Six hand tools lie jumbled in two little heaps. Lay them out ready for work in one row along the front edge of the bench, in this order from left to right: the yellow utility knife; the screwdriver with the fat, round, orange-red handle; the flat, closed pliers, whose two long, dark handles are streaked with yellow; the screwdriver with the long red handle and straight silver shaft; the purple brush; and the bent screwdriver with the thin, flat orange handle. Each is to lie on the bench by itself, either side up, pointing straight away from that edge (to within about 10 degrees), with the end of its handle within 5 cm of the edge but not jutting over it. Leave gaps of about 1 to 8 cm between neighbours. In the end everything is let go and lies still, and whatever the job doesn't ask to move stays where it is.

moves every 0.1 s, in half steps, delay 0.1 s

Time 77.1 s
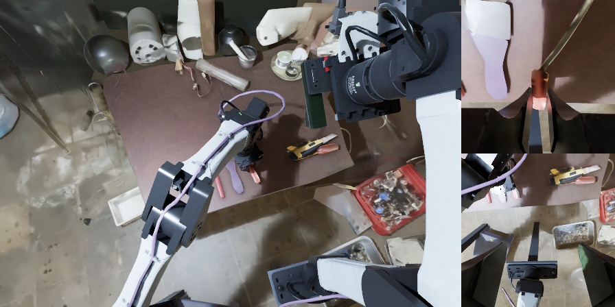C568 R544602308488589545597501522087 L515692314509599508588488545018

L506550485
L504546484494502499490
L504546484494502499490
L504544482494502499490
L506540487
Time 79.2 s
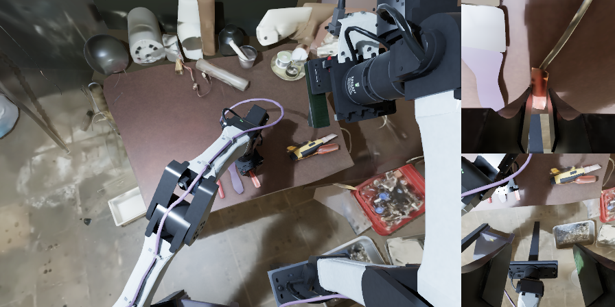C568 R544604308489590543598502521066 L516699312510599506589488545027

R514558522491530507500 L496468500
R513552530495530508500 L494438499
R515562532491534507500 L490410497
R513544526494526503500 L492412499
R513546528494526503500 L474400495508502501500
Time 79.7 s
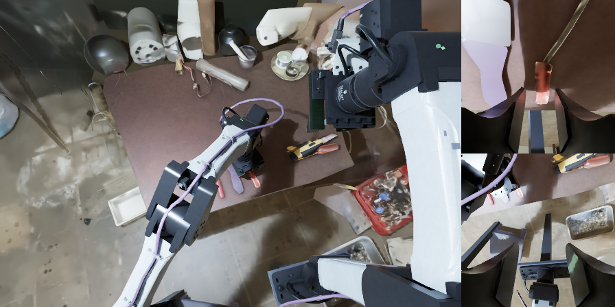C568 R546615309490593536599509505057 L515697311508600504589491545035

R515552528494528501500 L455396491512504501500
R519566526490534503500 L436394481512504503500
R519558524490530501500 L441416489512504501500
R519558526490530501500 L436424495516506504540
R519558526492530499500 L430432494517506506540
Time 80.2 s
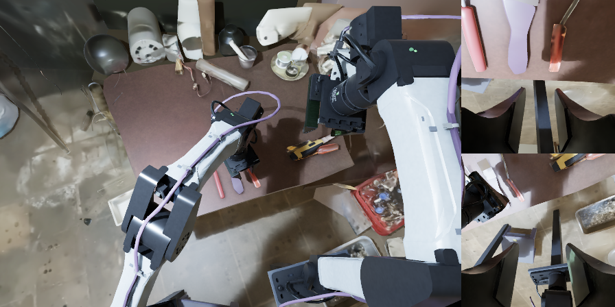C568 R547624312492595531599511491057 L509683307509599506589489545043

R521568527490534501500 L423426487517508508536
R520558522490528499500 L436430499520508504514
R519558524490530499500 L434426501522508504508
R519560524490532499500 L430428494519508506500
R522570523488534499500 L421426487519508508500
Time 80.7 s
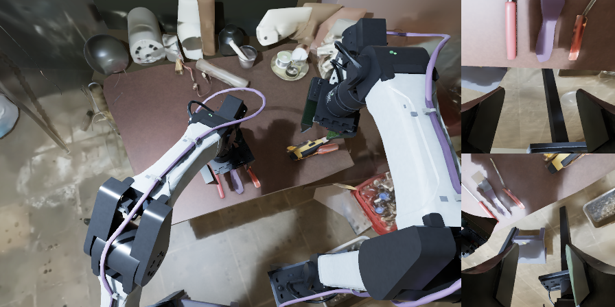C568 R548634316495596527596512475057 L498673303508599510590489542087

R520562518488530499500 L432434492517506508500
R520562518490530497500 L431432490517508508500
R520562520490532497500 L427434486515508510500
R524570521488534497500 L416432475515508512500
R522562517488530497500 L426440480513506511500
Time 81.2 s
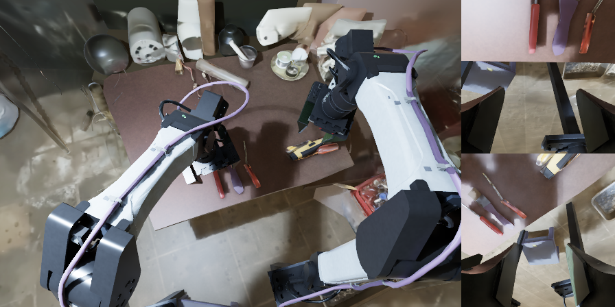C568 R550644319498598522591511460057 L488663300507598518591487539087

R523564515488530497500 L424438473511508511500
R523564515489532495500 L421438469511508513500
R524572517489536495500 L412436460509508513500
R521564512489530495500 L423442465509506513500
R523566511489532495500 L423442467509508513500
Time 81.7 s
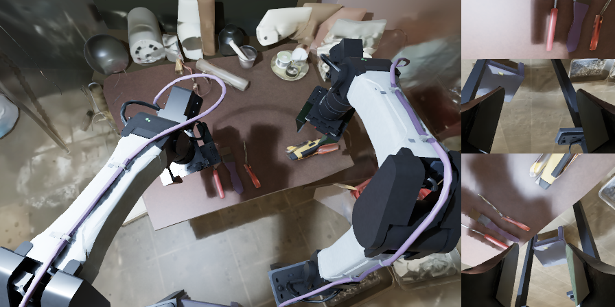C568 R552654323501599516583508445057 L477652298505597525592486536087

R523566513489532495500 L422444463507508513500
R526574515487536494500 L412440456506508515500
R523564509487530494500 L424448461507508513500
R523564511489530493500 L426446460506508515500
R523560515491532491500 L424448457506508515500
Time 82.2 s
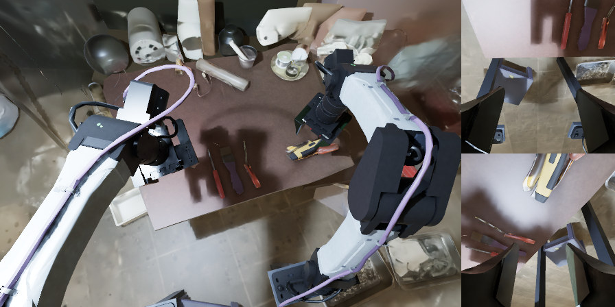C568 R554665326504599510573504432057 L466641294503595530593486534087

R526568519489534491500 L417442454506508515500
R525558515489530491500 L428448460507508513500
R525556515491530491500 L430446460509508513500
R524554517493532489500 L428442460509510513500
R524562517493536489500 L420432461511508513500
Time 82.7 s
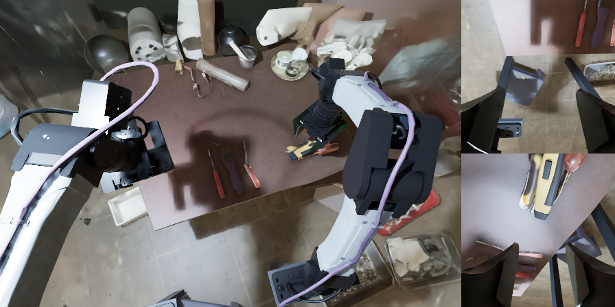C568 R556676329507600504562498421057 L454633289500594533594489531087

R523556513493530489500 L435438467511508511500
R519538506495522491500 L439432467513510511500
R518518504497514494500 L439430467511512511500
R518508504497510494500 L430424464513510511500
R516508500497508494500 L443434467511510509500
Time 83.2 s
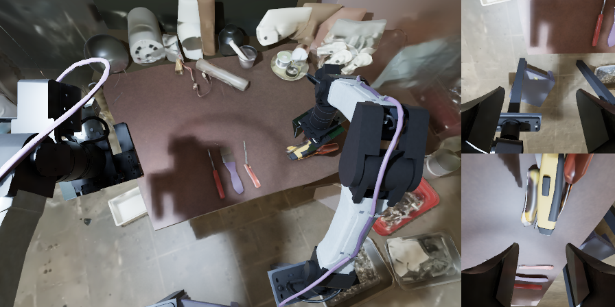C568 R557683331510600501552496415057 L441624285495593536595493530087

R516508498495506493500 L448434462511512507500
R515510494495506493500 L446432462511512507500
R513510493494504495500 L438428461513512510500
R509508491494502497500 L450436464513512510500
R505504492 L462442464511514507500
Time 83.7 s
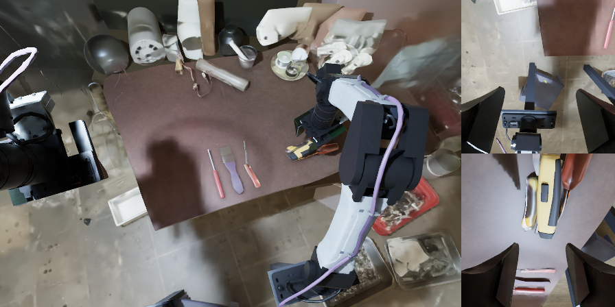C568 R558684332512599500550494413057 L429614281492591541596495529087

R501500494 L468448466509512507500
R499498494 L469450470509510507500
R499498494 L475456475509510507500
R499498494 L480464478508510505500
R498500496 L482470480506508505500
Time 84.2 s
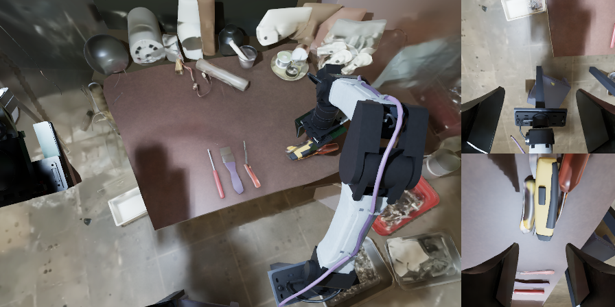C568 R559684331513599500549493413057 L422607277491589545597496526087

L484472482506508505500
L486476484506508505500
L485478486506506505500
L485478488506506505500
L489480491506506505500
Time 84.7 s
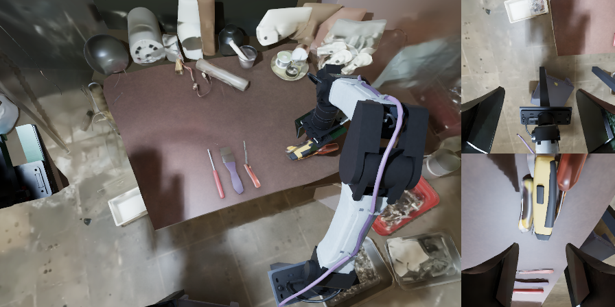C568 R559684331513599499549493413057 L419603275491588546597497524087

L493486493504504502500
L495490493
L494490495
L494490495504504504500
L496490496504504504500
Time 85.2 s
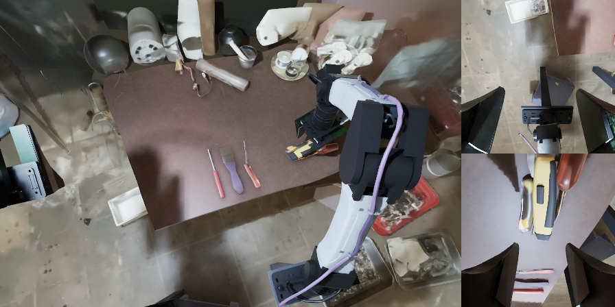C568 R559684331513599499549493413057 L418603275492588546597497523087

L496490496
L498490496
L500492496
L502494496
L502494496
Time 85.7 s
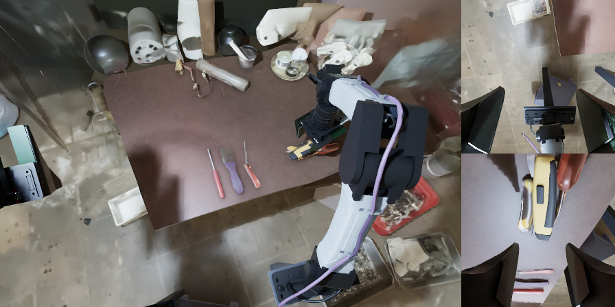C568 R559684331513599499549493413057 L418602275491588547598498522087

L502496496
L502496498
hold
hold
hold
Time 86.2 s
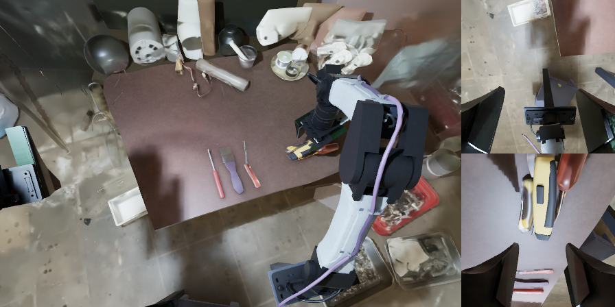C568 R559684331513599499549493413057 L418601274491587548598499522087

hold
R504528496502502498500
R509556493504504498500
R509576491
R509584491
R506562501
R505540509506500497500
R503522508508500497500
